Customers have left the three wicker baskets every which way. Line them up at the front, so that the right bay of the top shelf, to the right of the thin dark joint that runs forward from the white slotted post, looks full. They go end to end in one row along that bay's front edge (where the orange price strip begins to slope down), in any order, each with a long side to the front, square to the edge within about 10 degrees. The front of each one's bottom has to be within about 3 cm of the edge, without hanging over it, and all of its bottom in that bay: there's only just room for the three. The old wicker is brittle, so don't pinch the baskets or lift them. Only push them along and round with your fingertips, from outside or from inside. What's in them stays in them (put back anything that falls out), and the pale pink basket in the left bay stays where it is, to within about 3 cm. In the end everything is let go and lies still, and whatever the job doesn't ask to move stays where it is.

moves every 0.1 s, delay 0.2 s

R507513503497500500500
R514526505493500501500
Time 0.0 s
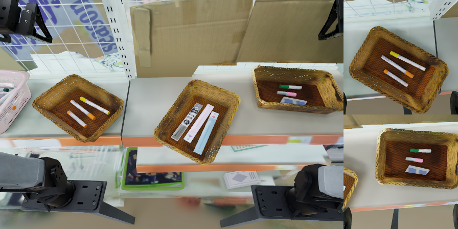C555 R594553341503587549600499496098 L418555349504590544600499493098

R518533507492500501500
R520535509492499501500
R520534509493498501500
R519532509493498501500
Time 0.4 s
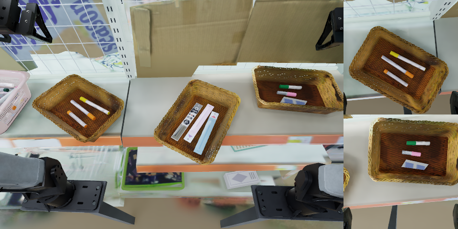C555 R598562342503591541600499494098 L418555349504590544600499493098

R519533509493498501500
R520534509493498501500
R520533508493498501500
R520534508492498501500
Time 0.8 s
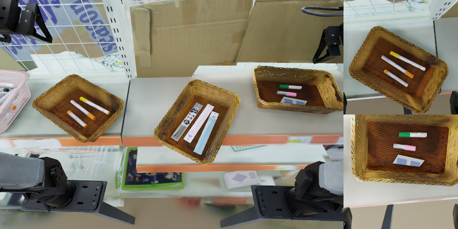C555 R605573345503595532600499494098 L418555349504590544600499493098

R521535508492498500500
R522535507492498500500
R522536506491499500500
R522535506491499499500
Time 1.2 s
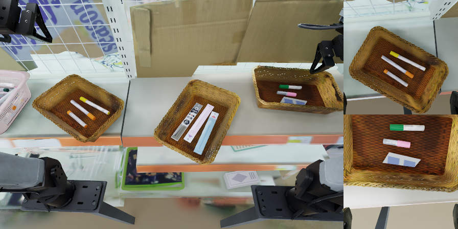C555 R611585347500597523600501495098 L418555349504590544600499493098

R521533505491499499500
R517523503494499498500
R516518503495500498500
R514515503495500498500
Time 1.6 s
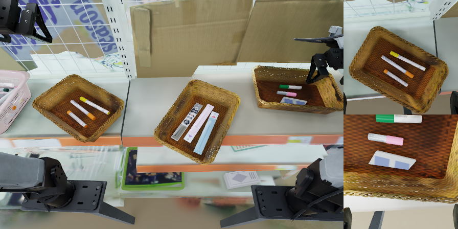C555 R616597349498599512600502496098 L418555349504590544600499493098

R514515503495500498500
R514512505496500498500
R514506506498500497500
R514504508499500497500
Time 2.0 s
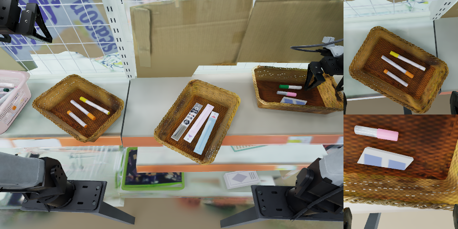C555 R618604349497600504600503496098 L418555349504590544600499493098

R514501509500500497500
R514501509500500497500
R513501509500500497500
R512500508
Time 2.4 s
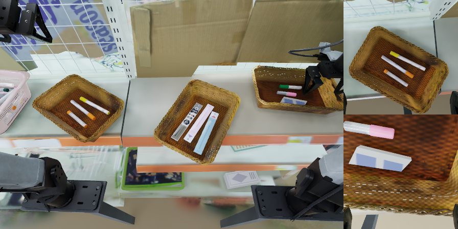C555 R619608349497600500600503497098 L418555349504590544600499493098

R511497508501500497500
R511495507502500497500
R510494508503500497500
R509494507503500498500
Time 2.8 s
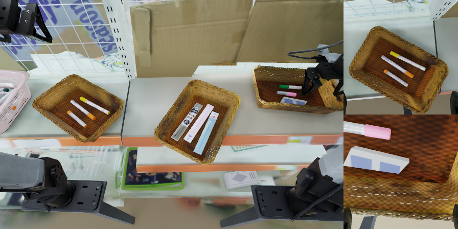C555 R620610349497600498600503497098 L418555349504590544600499493098

R509494507503501498500
R509494507503501498500
R508495506
R505498504
R503499502
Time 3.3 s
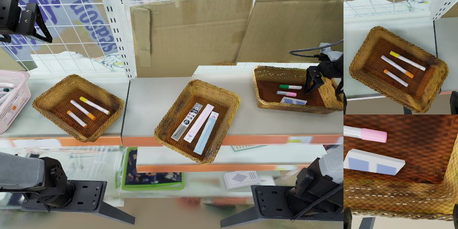C555 R621608350498600499600502496098 L418555349504590544600499493098

hold
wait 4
R501515501
R503530500500499500500
R508536484497499501500
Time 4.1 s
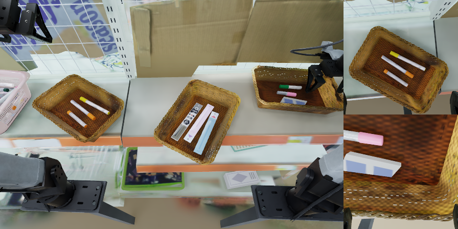C555 R623608351500600501600500496098 L418555349504590544600499493098

R511536465493499503500
R511525466494499502500
R518514471496497502500
R523508475497494502500
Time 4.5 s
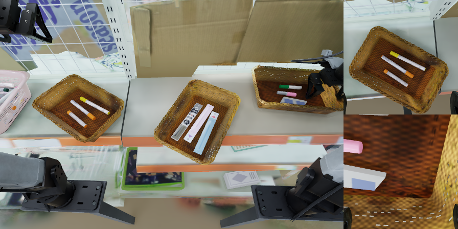C555 R628616349501600503600499495098 L418555349504590544600499493098

R518506481498495502500
R521506483498494502500
R525504485498492501500
R521502489499494501500
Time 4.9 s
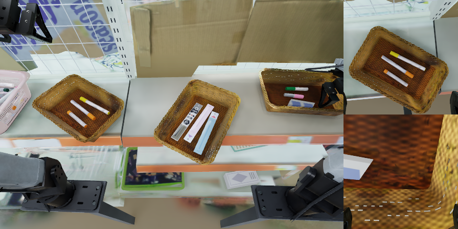C555 R636619342500600501600500497098 L418555349504590544600499493098

R524500488499494501500
R527500488499493501500
R521500489499494501500
R523502487498494502500
